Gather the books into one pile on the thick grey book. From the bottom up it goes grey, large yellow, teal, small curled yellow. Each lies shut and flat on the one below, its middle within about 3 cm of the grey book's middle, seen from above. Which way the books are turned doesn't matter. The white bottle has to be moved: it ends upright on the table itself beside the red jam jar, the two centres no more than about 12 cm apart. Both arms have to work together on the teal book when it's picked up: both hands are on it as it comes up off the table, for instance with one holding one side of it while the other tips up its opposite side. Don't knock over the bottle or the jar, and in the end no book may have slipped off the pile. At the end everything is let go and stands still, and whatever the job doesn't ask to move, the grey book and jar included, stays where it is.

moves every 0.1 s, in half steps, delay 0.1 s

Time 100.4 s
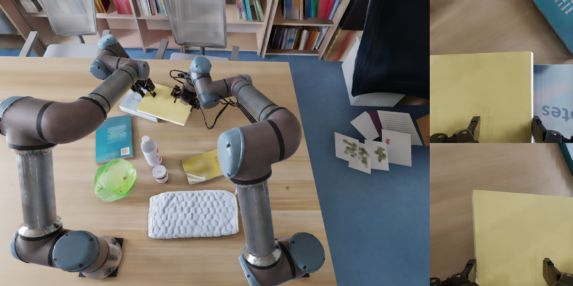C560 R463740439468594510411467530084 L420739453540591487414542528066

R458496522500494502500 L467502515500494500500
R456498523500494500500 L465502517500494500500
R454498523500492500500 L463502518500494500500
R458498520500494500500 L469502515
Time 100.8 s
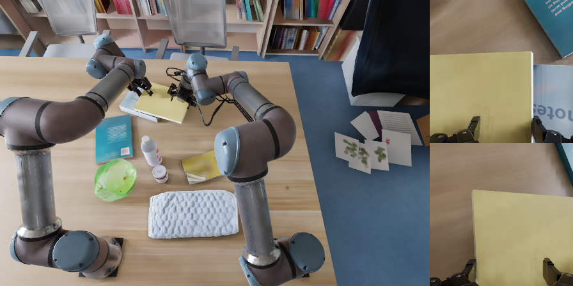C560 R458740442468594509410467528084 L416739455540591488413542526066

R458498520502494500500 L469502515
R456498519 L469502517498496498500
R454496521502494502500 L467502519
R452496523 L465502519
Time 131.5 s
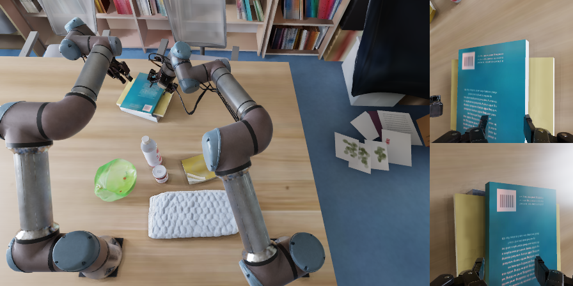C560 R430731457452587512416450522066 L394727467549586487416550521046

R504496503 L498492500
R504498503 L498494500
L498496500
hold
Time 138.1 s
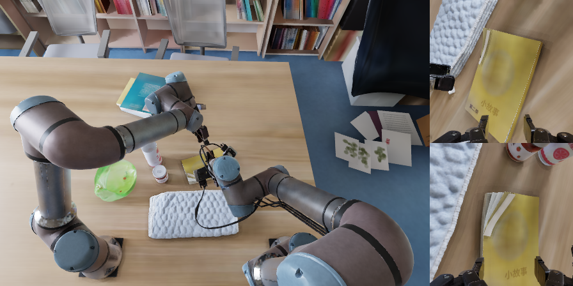C560 R500740355485591539467458584066 L492739386537582456447557563046

L504500485
L501500492
L501498496
hold
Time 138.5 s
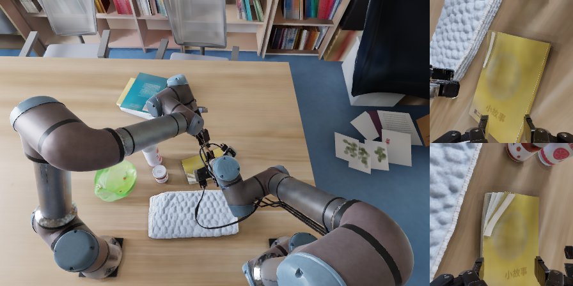C560 R500740355485591539467458584066 L493740383536582455449558563046

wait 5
R500508502 L500508502
R500516502 L500516500
R498524502 L500524500
R498528502 L500532498
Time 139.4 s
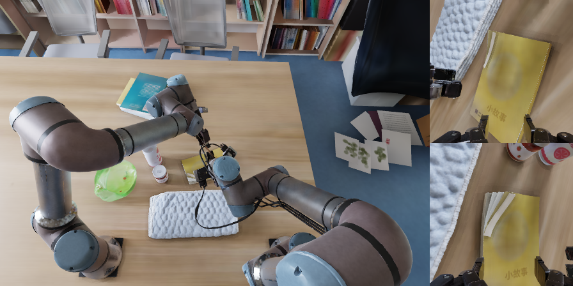C560 R500740355485591540467458584066 L494739383537582455449558564046

R497530504 L500536498
R497532504 L500538498
R497532504 L501538496
R500532502 L501538496
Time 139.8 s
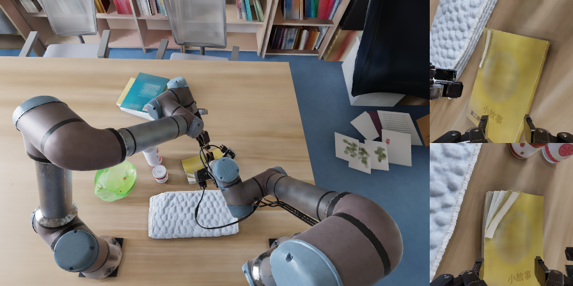C560 R499744356485591539467458584066 L494743383537582455449558564046

R500532502 L501538496
R500532502 L499538496
R500532502 L499536496
R500530502 L499534496
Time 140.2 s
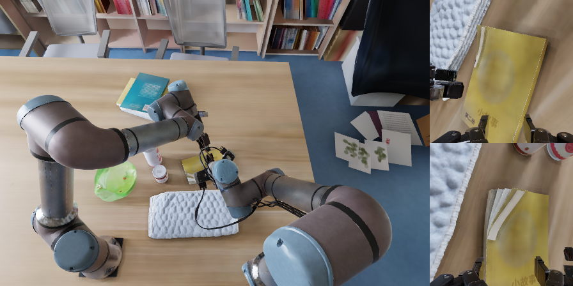C560 R499748356485591539467458584066 L494747382537582455449558564046

R500526502 L501530496
R500522502 L501526496
R500518502 L501522496
R500516502 L500520498
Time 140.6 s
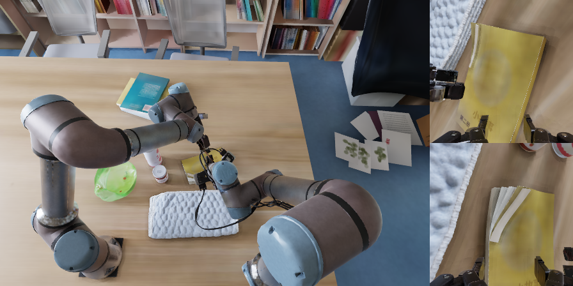C560 R499751356485591540467458584066 L494750382537582455449558564046

R500514502 L500520498
R500514502 L500520498
R500514502 L500520498
R500514502 L501518496
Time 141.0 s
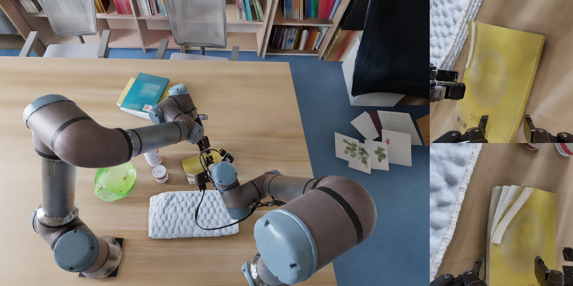C560 R499753357485591540467458584066 L494752382537582455449558564046

R499512504 L501518496
R499510504 L501516494
R497508506 L501514494
R497508506 L501512494
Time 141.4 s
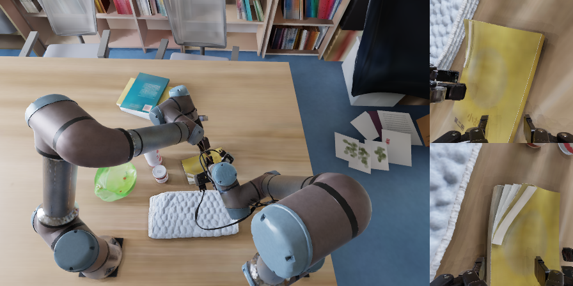C560 R499754357485591539467458584066 L494753382537582455449558564046

R497506506 L501512492
R497504506 L501510494
R497504508 L501510494
R497502508 L501508492
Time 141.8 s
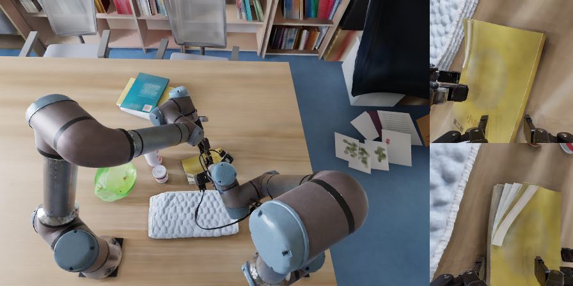C560 R499755357485591539467458584066 L494754381537582455449558564046

R497502508 L501508492
R497502508 L501508492
R499502508 L501506492
R499500508 L503506492
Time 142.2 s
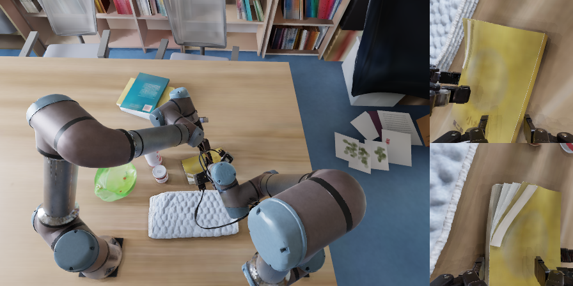C560 R499756358485591539467458584066 L494755380536582455449558564046

R499500508 L503504492
R497500508 L503504494
R497498508 L503502494
R497498508 L501502494
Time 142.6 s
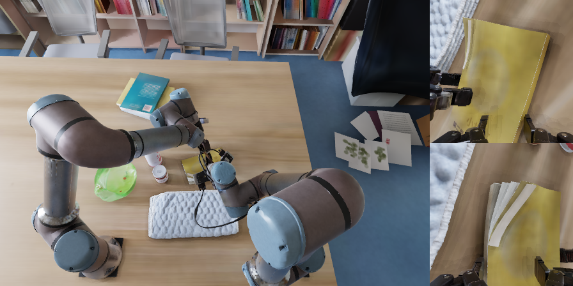C560 R498756358485591539467458584066 L495755380536582455449558564046

R497496508 L501502494
R499498506 L501502496
R499498506
R499498504
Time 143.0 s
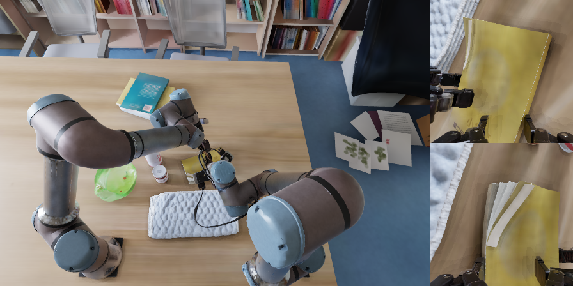C560 R498756359485591539467458584066 L495755379536582455449558564047

R499498504
R499498504
R499498504
R499498504
R499498504
R499496506 L501500496
R499496508 L501500494
R497486508 L501492494
R497478508 L501484494
R496464512 L500472498
R494452515 L498460502
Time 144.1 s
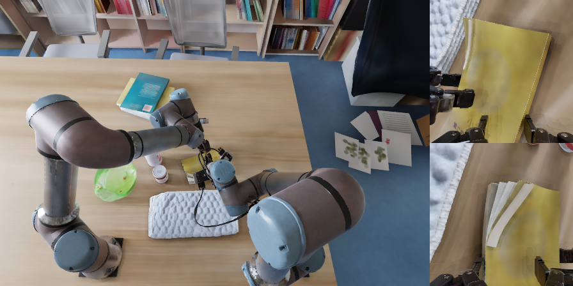C560 R498755359485591539467459585067 L495755379536582455449558564047

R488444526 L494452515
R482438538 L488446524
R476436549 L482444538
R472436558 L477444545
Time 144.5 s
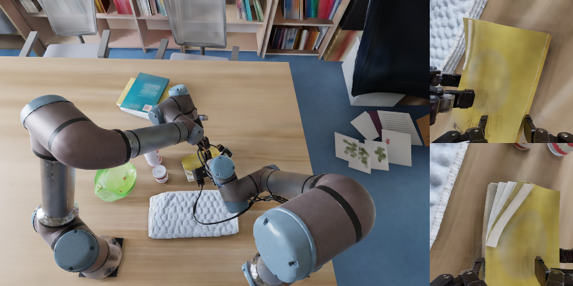C560 R497750361485591538467459585067 L494750381536582456449557564047

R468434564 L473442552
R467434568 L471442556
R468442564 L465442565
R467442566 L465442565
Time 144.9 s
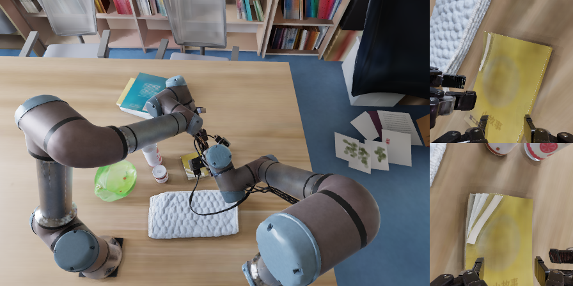C560 R494743368485591539467458585066 L491743387536582455449558563047

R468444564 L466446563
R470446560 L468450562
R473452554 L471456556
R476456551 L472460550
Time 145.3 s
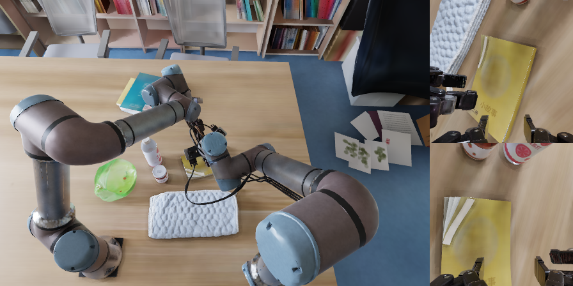C560 R490736376484591539467458584066 L487736394537582455449558564047

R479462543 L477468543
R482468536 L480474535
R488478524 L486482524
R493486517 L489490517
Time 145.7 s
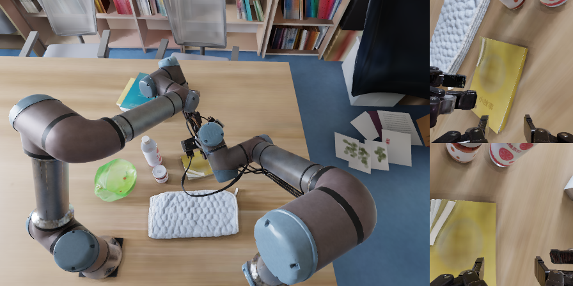C560 R487731381484591539467458584066 L484731400537582455449558564047

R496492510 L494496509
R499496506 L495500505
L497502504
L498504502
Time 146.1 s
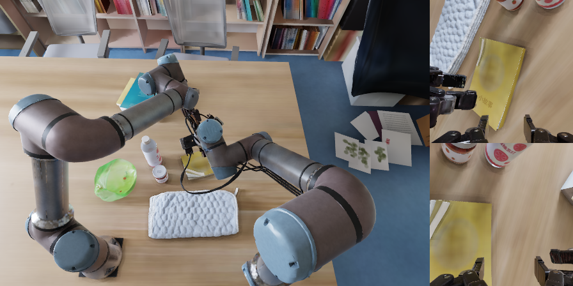C560 R486730382484591539467458584066 L484730401537582455449558564047

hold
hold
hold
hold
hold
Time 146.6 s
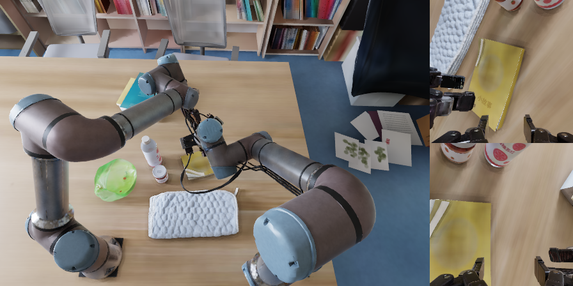C560 R486730383485591539467458584066 L483730401536582455449558563047

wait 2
R503506494500500500489 L501504496502502500500
R506510489500500500489 L503508492502504500500
R509514483502500500489 L504514488500508500500
R509518479 L506516485500510500500
